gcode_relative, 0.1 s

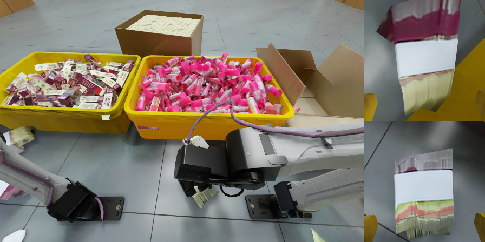R 75 -45 127, 33 18 -92, 50 -87 1, 94. L 230 701 125, 13 29 -95, 71 64 30, 94. Camera -87 13 566, 64 -1 -77, -1 -100 0

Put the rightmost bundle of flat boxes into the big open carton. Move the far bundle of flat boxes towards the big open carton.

T1 G91 G1 X2.0 Y1.5 Z-8.9 A-0.2 B0.1 C0.4 S94.1
T2 G91 G1 X-2.8 Y-0.7 Z-7.7 A-0.5 B0.3 C-0.4 S94.4
